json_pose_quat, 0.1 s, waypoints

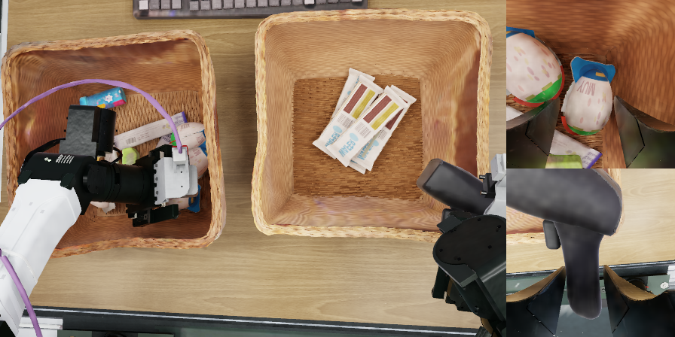R 205 -192 236, 40 -3 -92, -7 -100 0, 40. L 266 209 28, -7 -64 -76, -97 -12 19, 58. Camera 286 -11 855, 3 11 -99, 2 -99 -11
{"right": {"position": [0.205, -0.192, 0.236], "rotation": [0.005, 0.978, -0.037, 0.203], "gripper": 0.040}, "left": {"position": [0.266, 0.209, 0.028], "rotation": [0.289, 0.723, -0.598, 0.189], "gripper": 0.058}}

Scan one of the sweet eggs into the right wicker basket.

{"right": {"position": [0.206, -0.191, 0.236], "rotation": [0.008, 0.979, -0.037, 0.203], "gripper": 0.000}, "left": {"position": [0.266, 0.207, 0.026], "rotation": [0.295, 0.723, -0.595, 0.187], "gripper": 0.040}}
